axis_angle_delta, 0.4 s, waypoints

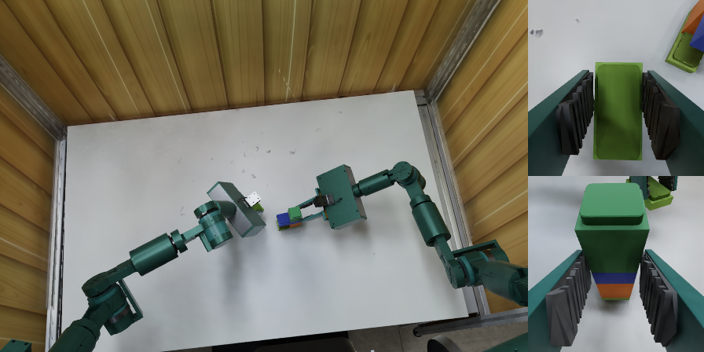R 407 -95 79, -11 82 -56, 99 12 -1, 32. L 438 39 69, 24 -36 -90, -85 -53 -1, 31. Camera 47 33 1385, 35 -2 -94, -11 -99 -2

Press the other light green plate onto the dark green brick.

right position: 0.0 0.0 0.0; gripper: 0.0
left position: -2.2 -7.0 12.2; rotation: 0.00 0.00 -1.00 25.5; gripper: 0.0
